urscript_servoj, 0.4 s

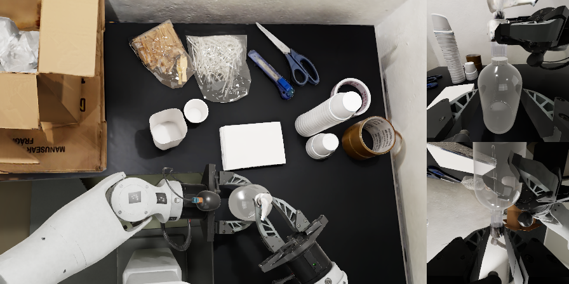R joints -140 -90 117 -87 -156 47 -69, 155 -202 166, 83 55 -5, -55 84 -2, 26. L joints 87 -79 -30 -63 -1 -24 -34, 154 -207 76, -6 -97 -24, -100 6 0, 68. Camera 145 -2 921, 16 -15 -98, -5 -99 14
servoj([-2.4451, -1.5630, 2.0358, -1.5271, -2.7164, 0.8189, -1.2109]) # right
rq_move(174) # right
servoj([1.5208, -1.3780, -0.5244, -1.1047, -0.0132, -0.4119, -0.5985]) # left
rq_move(43) # left

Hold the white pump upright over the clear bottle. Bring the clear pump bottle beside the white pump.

servoj([-2.4256, -1.5569, 2.0309, -1.4918, -2.7163, 0.8344, -1.2173]) # right
rq_move(255) # right
rq_move(166) # left
